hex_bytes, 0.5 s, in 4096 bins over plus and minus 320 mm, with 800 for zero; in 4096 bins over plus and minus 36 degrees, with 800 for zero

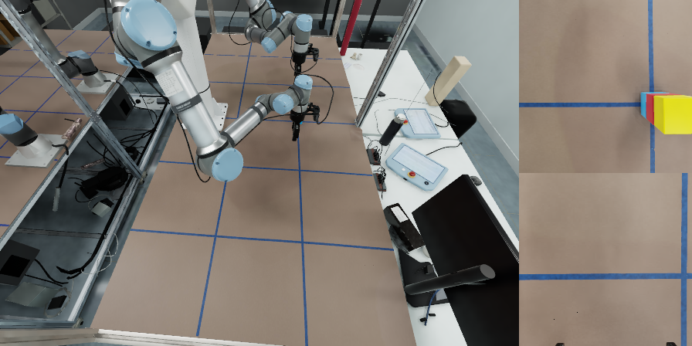R 184 855 845, -1 100 0, -8 0 -100, 87. L 216 763 1202, 0 100 0, -7 0 -100, 88. Camera 1006, 0 82 57, 100 0 0

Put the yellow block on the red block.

80080080080080080000280380A805800800800000
